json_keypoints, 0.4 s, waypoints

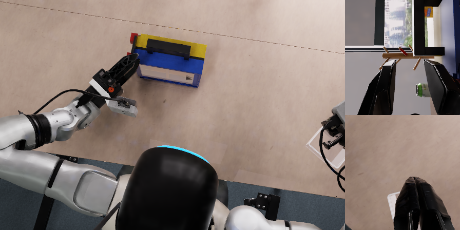R 284 -286 108, 35 45 -82, 77 -63 -2, 0. L 276 162 179, 89 -46 0, 0 -1 -100, 31. Camera 56 7 920, 17 6 -98, 30 -95 0
{"right": {"points": [242.6, -339.8, 206.6, 276.8, -279.8, 108.0, 292.2, -292.5, 107.6]}, "left": {"points": [169.3, 217.2, 178.7, 275.5, 161.5, 153.3, 275.7, 161.8, 203.9]}}

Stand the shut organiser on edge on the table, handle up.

{"right": {"points": [242.2, -339.3, 206.7, 277.0, -279.7, 108.0, 292.3, -292.4, 107.7]}, "left": {"points": [167.2, 220.1, 174.9, 273.7, 165.9, 147.2, 274.9, 166.3, 198.0]}}
